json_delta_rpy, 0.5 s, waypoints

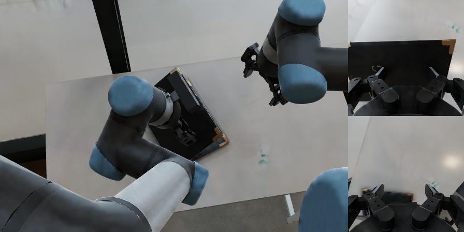R 501 -217 137, -4 9 -100, -90 -43 0, 85. L 480 -26 75, 12 -40 -91, -95 -30 0, 85. Camera 100 70 1029, 38 -8 -92, -19 -98 0

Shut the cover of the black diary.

{"right": {"position": {"x": 13.8, "y": 9.5, "z": -19.7}, "rotation": {"roll": 0.0, "pitch": 0.0, "yaw": -1.5}}, "left": {"position": {"x": 3.9, "y": -10.2, "z": -24.3}, "rotation": {"roll": 4.6, "pitch": 1.2, "yaw": 0.1}}}
